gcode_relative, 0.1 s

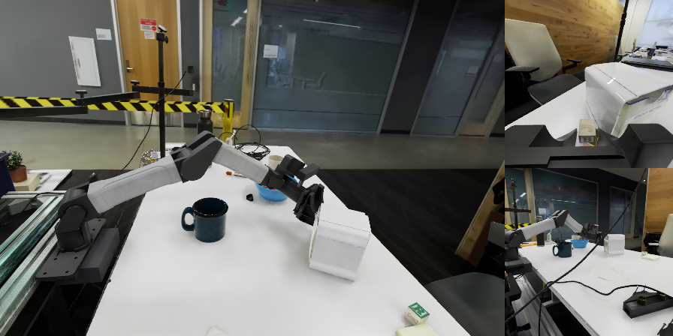R 658 36 47, 62 -75 -21, -77 -64 1, 39. Camera 294 -530 484, 20 90 -40, 98 -18 9

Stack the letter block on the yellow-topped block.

G91 G1 X0.0 Y0.0 Z0.0 A0.0 B0.0 C0.0 S40.7
